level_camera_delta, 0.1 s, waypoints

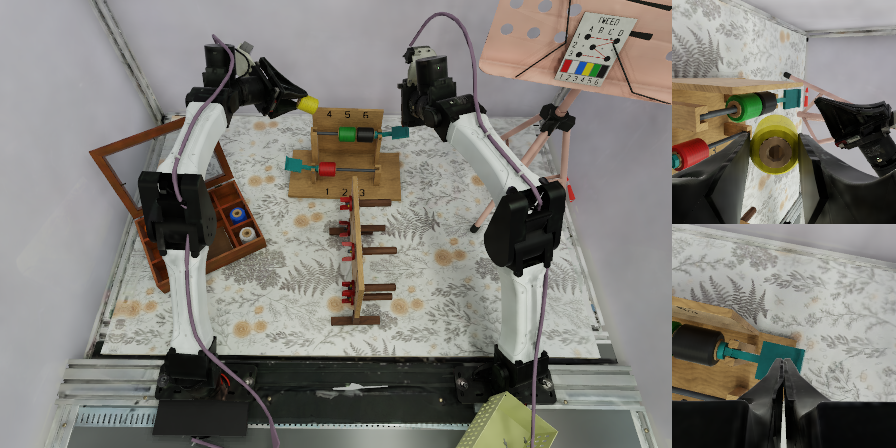R 171 696 702, -17 58 80, 98 1 20, 0. L -87 659 713, 71 38 59, 46 -89 1, 37. Camera 896, 1 87 50, 100 -1 0

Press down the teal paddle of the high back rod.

R496520496494500494500 L497505503498499501484
